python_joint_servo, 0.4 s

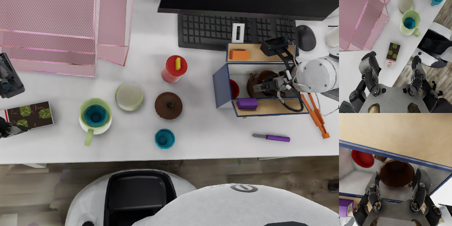R joints -149 39 118 -101 24 17 33, 408 -319 68, 19 6 -98, 29 -96 0, 91. L joints 25 14 -7 -118 29 -40 -18, 299 351 193, 29 -50 -82, -87 -50 0, 88. Camera 151 189 851, 20 -24 -95, -4 -97 24
right.servo_j([-2.597, 0.683, 2.065, -1.755, 0.415, 0.291, 0.571])
right.gripper.move(0.091)
left.servo_j([0.437, 0.249, -0.122, -2.060, 0.514, -0.696, -0.315])
left.gripper.move(0.088)

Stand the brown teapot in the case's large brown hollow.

right.servo_j([-2.599, 0.681, 2.069, -1.755, 0.419, 0.299, 0.571])
right.gripper.move(0.104)
